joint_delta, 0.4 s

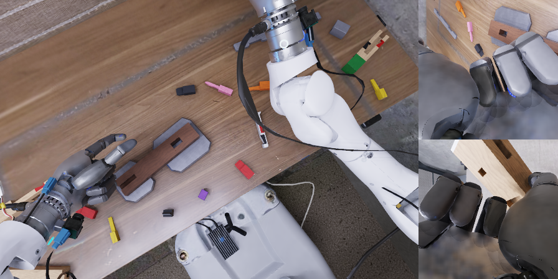R joints -39 -22 -18 -103 -145 -18 26, 699 -309 430, 71 -70 -12, -39 -25 -88, 40, tips -24 -140 238, -22 -186 237, -4 -138 138, 19 -142 130, 32 -145 124. L joints 16 57 34 -110 -67 63 -7, 550 83 250, -15 -95 -29, 46 19 -87, 94, tips -62 117 230, -64 226 227, -18 138 131, 4 142 127, 22 145 123. Camera 386 2 768, 18 -11 -98, -54 -84 0

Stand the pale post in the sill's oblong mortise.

R498438420472442538396460t500501500i500501500 L490509514500494494505500
